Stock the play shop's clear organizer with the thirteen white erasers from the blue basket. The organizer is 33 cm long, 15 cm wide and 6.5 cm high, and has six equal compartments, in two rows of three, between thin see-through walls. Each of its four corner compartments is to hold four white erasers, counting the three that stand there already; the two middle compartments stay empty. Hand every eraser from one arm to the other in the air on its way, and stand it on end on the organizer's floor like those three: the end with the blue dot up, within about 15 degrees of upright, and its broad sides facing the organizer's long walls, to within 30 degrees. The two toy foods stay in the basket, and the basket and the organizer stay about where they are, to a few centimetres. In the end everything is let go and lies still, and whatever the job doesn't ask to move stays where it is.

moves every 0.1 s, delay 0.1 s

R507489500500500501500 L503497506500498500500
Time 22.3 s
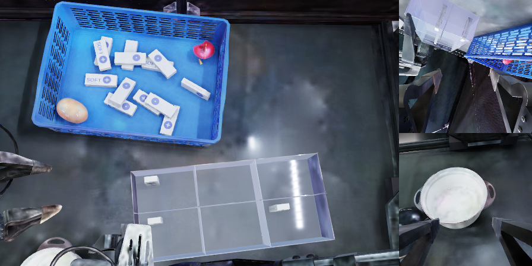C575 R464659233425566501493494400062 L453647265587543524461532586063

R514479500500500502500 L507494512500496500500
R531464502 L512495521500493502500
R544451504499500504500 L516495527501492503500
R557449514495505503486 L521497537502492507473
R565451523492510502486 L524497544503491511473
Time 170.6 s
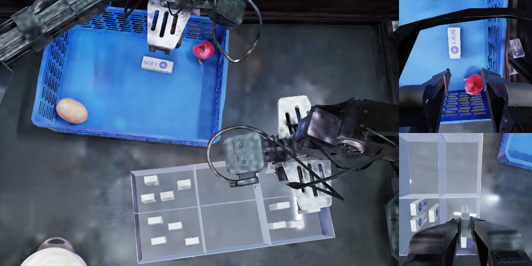C575 R537650274486599499514501401008 L493659334501600499518500598038

R501505500
R500502500
hold
hold
hold
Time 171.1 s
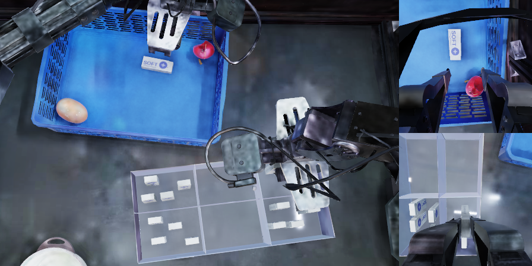C575 R537651274487599499513501401008 L493660334500600500518501598038

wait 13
R500506500 L491500503500499499500
R500513500 L483499505501498499500
R500526499 L476515502
R500536500 L471533498
R500535500 L482546492499501500500
R500530500 L495551489499503501500
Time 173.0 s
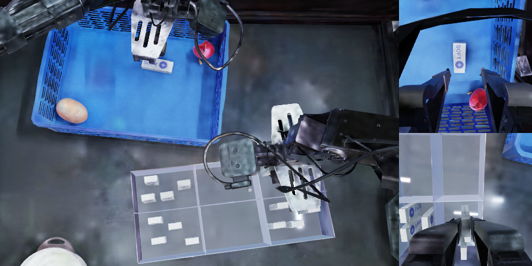C575 R537661274487599500512501401008 L485668332501600500516499599038

R500522499 L500541492499502502500
R500516499 L500534495499502502500
R501511499 L498527496498501503500
R501508499 L497524498498501502500
R501505499 L497520499498501502500
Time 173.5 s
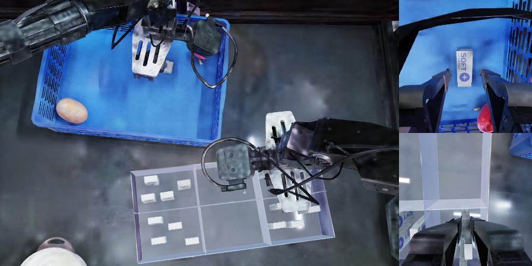C575 R537668275487599500512501401008 L486676330502600501518499598038

R501503499 L497516499
R501502499 L496515499498500503500
R502501499 L496514499499500503500
R502501499 L496514499
L497513499
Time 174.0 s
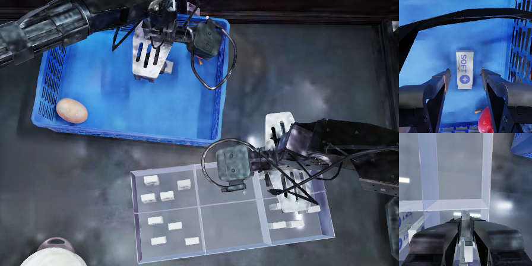C575 R537669274487599499513501401008 L486677330502600501518499598038

L498510499
L498507500
L499502500
hold
hold
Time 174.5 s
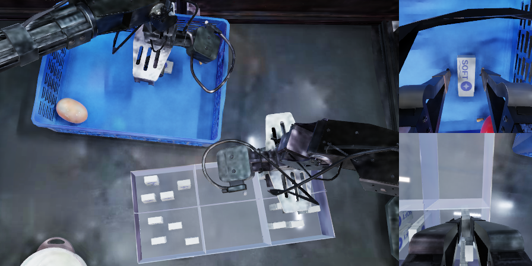C575 R537669274487599499513501401008 L485680330500600500518500598038

hold
R500500499499500500514 L500500500500500500461
R500500500500500500511 L500500500500500500461
R500500500500500500508 L500500500500500500475
L500500500500500500480
L500500500500500500481
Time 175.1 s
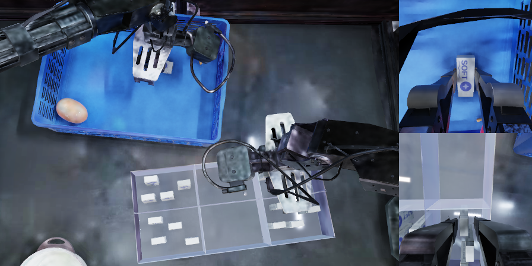C575 R537669274487599499513501401017 L485680330500600500518500598019

L500500500500500500481
R497489502501500502500 L503489502501500498490
R494478503501500504500 L505478504502500497490
R494461504501502504500 L505465504502500497490
R495449506500504503500 L505454504502500497490
R493445516495518505500 L502450498499498495490
R490446525489532506500 L498452493496495494490
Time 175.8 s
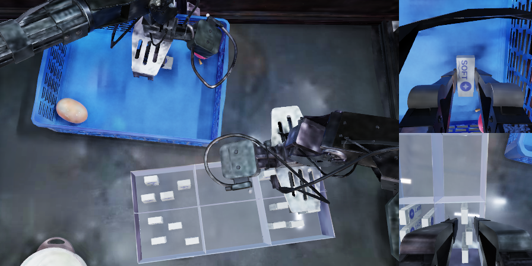C575 R537658274486599499510500401017 L486673329500600499518501598019

R483449541483545507500 L500446485489491489490
R478452551478551508500 L501442479484486484490
R473454559475553508531 L504435476477482476490
R471455563473553509531 L507431476472479471490
R467456564471551510519 L508432482472480468490
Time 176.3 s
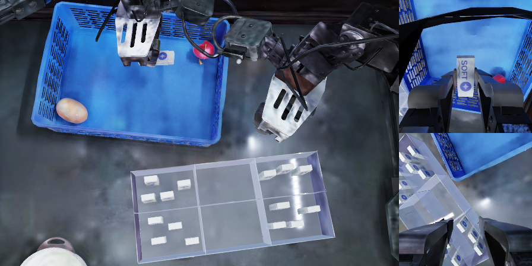C575 R529638292472595485444471422037 L487652320523595479504521598019

R465457565470550511500 L508434488473481466490
R461460564467547512500 L507445498478484469490
R459462564466545513500 L505454506483486473490
R459471553467539513500 L506469511489490481490
R460478542470533512500 L507480514493493486490
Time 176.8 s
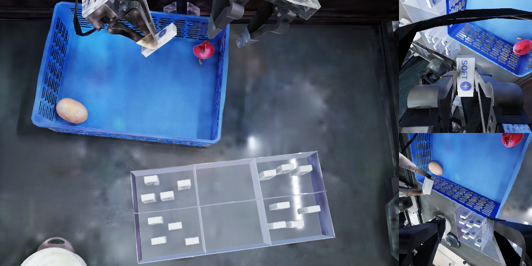C575 R511623321442576473419442512047 L491630319568563462496554584020

R462493517479521509500 L507492502496498493490
R464505498487511507500 L506502492496501497490
R472507490495504504500 L504504491497502499490
R478506488498501503500 L503504494
R487503493500500502483 L503501496
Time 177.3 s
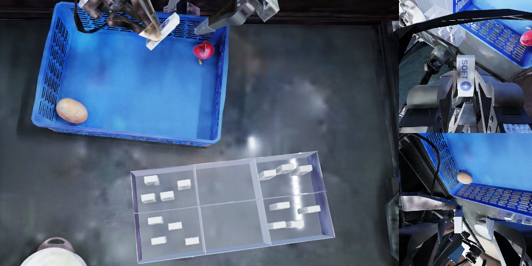C575 R498626322431566471428442539047 L492629318571558461497558582020

R492502497500501501483 L502501498
R496499499500500501489 L502501498
R497498500 L501501499
R498497499
R498496499
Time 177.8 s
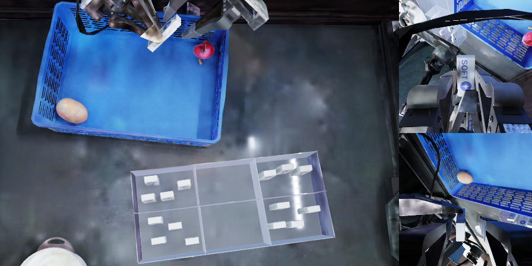C575 R496627322431566471428443539031 L493629318571558460498558581020

R498494499
R498494499
R498494499
R499496500
R499496501
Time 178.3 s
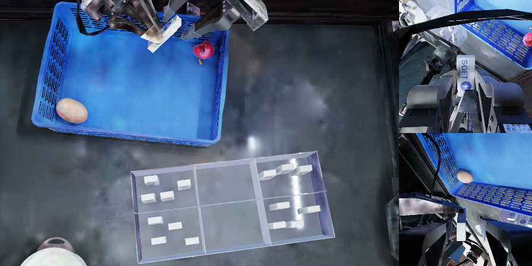C575 R496627321431566470428443540031 L493629318572557460499558581020

R499496501
R499497500
hold
hold
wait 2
R501499501501501500469
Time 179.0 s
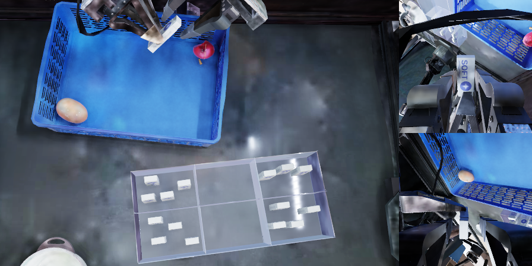C575 R496627321431566470428442539031 L493629318572557460498558581020

R501499501501501500469
R501499500500500500482
R501499500500500500492
R501499500500500500493
R501499500500500500493
L500499500500500500520
L501500499500500500520
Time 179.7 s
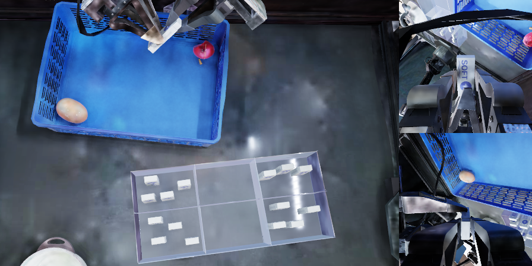C575 R496626322430565471429442539008 L493629318571557460499558581021

L500499500501500500517
hold
hold
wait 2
L496491505502499499500
L492482510503499498500
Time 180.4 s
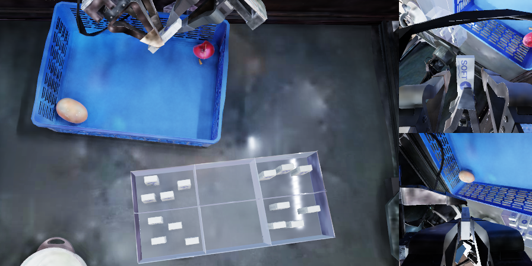C575 R496627321430566471429442539008 L493629318571558460498558581039

R507489505502500501493 L486478512503499498500
R513478510505500502493 L480474515502499498500
R525481505511492499493 L475483506
R534488498517485496493 L471491496500499500500
R541499478525474494493 L470500482
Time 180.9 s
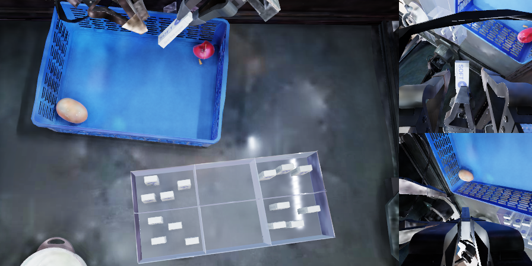C575 R502621322434569472425438525008 L485624320572557461499557582039

R544507461529467492493 L470507473
R547515449531461491493 L473504475502498499500
R546520442531458491493 L475500481502497498500
R546525441530456491493 L481498489502498498500
R545530442530455491493 L486500493
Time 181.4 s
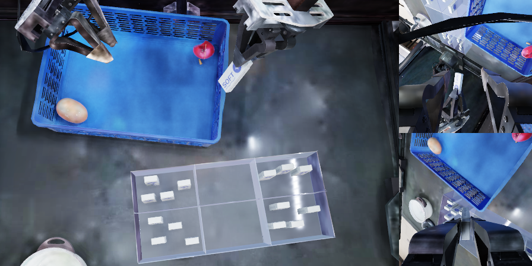C575 R521624304454585476426448458008 L475626310572558462499556583039

R543534444528454491493 L494508493498500501500
R541537444527453491493 L501514491496501502500
R537539449524454491493 L503512493496501502500
R533542453522455491493 L502509496497501502500
R523540466518462492493 L501507498
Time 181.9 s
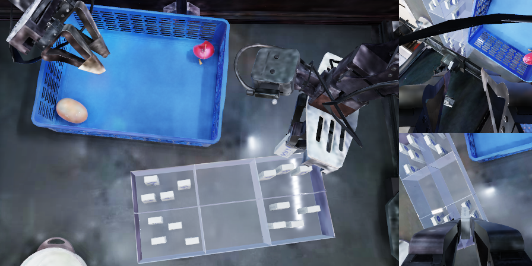C575 R540635279475596490477484404008 L473628307572558461499557582039

R514538477516468494493 L501505500
R507535489510480495493 L501505500
R503532497505490496493 L501505500
R503527500501497495493 L500503501
R505524500499499493493
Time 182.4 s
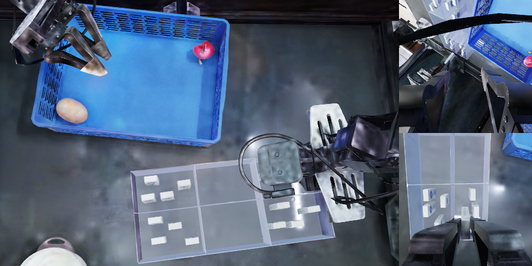C575 R545647271481598500513503401008 L473629306571558460499558581039

R504518500499500494493
R502514500499500495493
R502513500499500496493
R502512500499500496493
R501512500499500496493
R501511500499500496493
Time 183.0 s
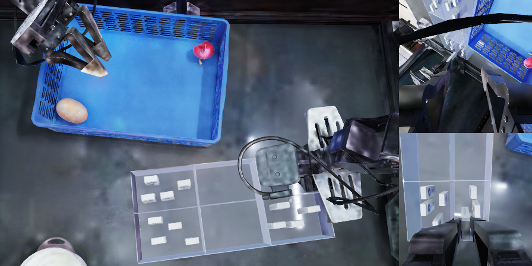C575 R546650271484599499514502401008 L473629306571558460498558581039

R501508500499500497493
R500505500
R500503500
hold
hold
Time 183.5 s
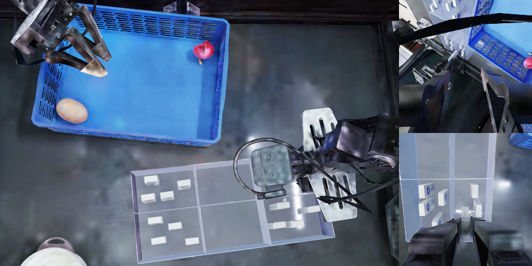C575 R546652271486599499514501401008 L473629306571558460498558581039

hold
R500509500
R500518500
R500532500
R500541500
R499535500
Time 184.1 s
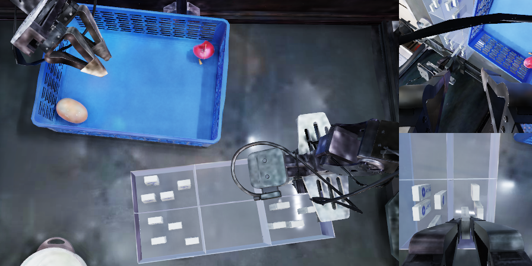C575 R546659271486599499513501401008 L473629306571558460499558581039

R499524500500500501493
R499515500
R500511499
R501507499
R502505499
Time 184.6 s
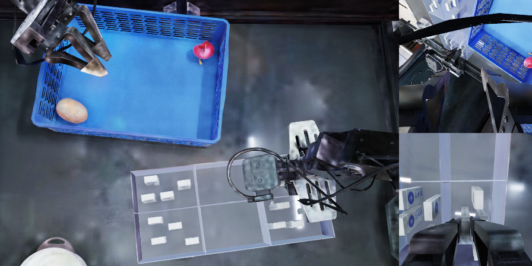C575 R545668271485599499513501401008 L473629306571558460499558581039

R501503499
R501502499
hold
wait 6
R500500500500500499514
R500500500500500499511
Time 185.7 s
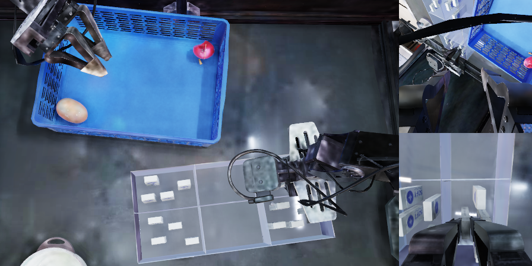C575 R546669270485599499514501401009 L473629306571558460499558581039

R500500500500500499508
hold
hold
R498499501
R495489502501501502500
R492479503501501504500
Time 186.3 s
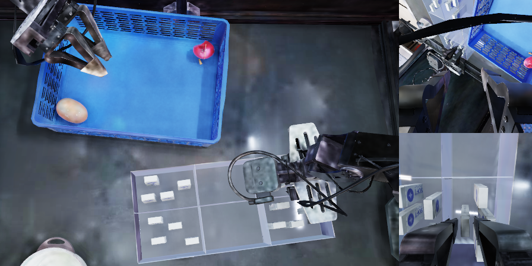C575 R546669270487599498514500401017 L473629306571558460499558581039

R493467503501500504500
R496458502501500503500
R503453510
R509451518501502502500
R515455533502503503531
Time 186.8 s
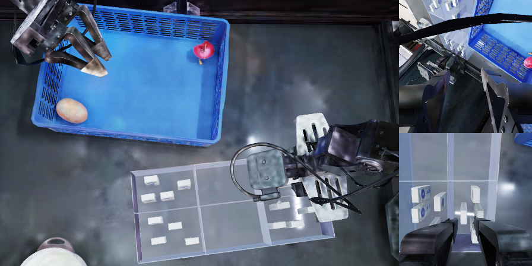C575 R546654272485599499514501401017 L473629306571558460499558581039

R520459544503504503531
R517472538502503503519
R513482527501502502500
R508498508499499499500
R505509496498498497500
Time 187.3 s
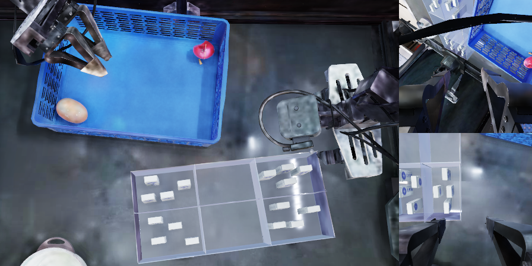C575 R552645285484599501512503401047 L473629306571558460499558581039

R502509494498498497500
R502507495498499498500
R502504498
R502503499
R502503499
R502502499
R502502499
